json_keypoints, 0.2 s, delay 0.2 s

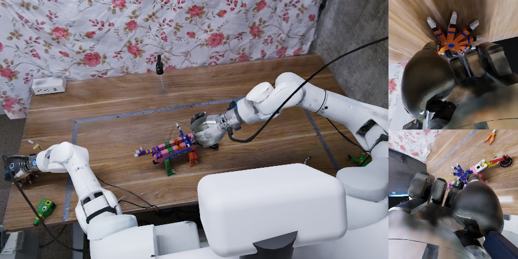R 460 0 229, 66 6 -75, 27 -95 16, 16, tips 3 -158 236, 4 -180 236, 9 -149 145, 31 -152 139, 49 -153 126. L 563 679 16, 46 15 -88, -31 95 0, 12, tips -29 161 222, -29 183 220, -17 158 128, 3 162 122, 21 171 111. Camera -174 120 1060, 61 -9 -78, -15 -99 0
{"right": {"points": [381.2, -7.6, 318.8, 455.6, 16.8, 226.2, 465.0, -17.1, 231.7], "thumb": [3.1, -158.1, 236.1], "index": [4.4, -180.2, 236.2], "middle": [9.1, -149.4, 144.8], "ring": [30.7, -152.3, 138.6], "little": [49.4, -152.8, 126.1]}, "left": {"points": [508.3, 660.3, 120.8, 558.1, 693.6, 15.6, 568.1, 663.5, 15.6], "thumb": [-29.0, 160.6, 221.9], "index": [-29.3, 182.6, 220.4], "middle": [-17.0, 158.5, 127.7], "ring": [3.2, 162.2, 121.9], "little": [20.6, 171.1, 110.9]}}

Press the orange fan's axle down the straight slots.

{"right": {"points": [381.2, -7.8, 318.8, 455.4, 17.8, 226.0, 465.5, -18.4, 231.9], "thumb": [3.3, -158.7, 235.8], "index": [4.6, -179.5, 235.9]}, "left": {"points": [508.5, 660.4, 121.1, 555.3, 702.5, 15.8, 571.1, 654.8, 15.8], "thumb": [-32.1, 153.6, 225.3], "index": [-31.0, 188.0, 222.5], "ring": [3.2, 162.1, 122.0]}}
